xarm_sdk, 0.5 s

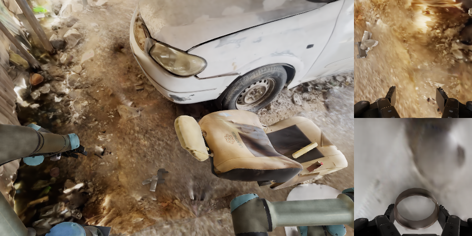R 190 -910 -166, 8 -30 -95, 97 26 0, 67. L 443 548 153, 10 -40 -91, -15 90 -41, 64. Camera -51 -57 1171, 63 4 -78, 7 -100 0
right.set_servo_cartesian([190.3, -910.4, -165.8, -179.8, 18.2, 105.2])
right.set_gripper_position(653)
left.set_servo_cartesian([443.1, 548.2, 152.6, -155.9, 2.0, -169.8])
left.set_gripper_position(624)

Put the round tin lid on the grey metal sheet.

right.set_servo_cartesian([190.3, -909.9, -165.8, -179.8, 18.0, 105.2])
right.set_gripper_position(811)
left.set_servo_cartesian([442.9, 548.1, 152.6, -155.9, 1.9, -169.9])
left.set_gripper_position(623)
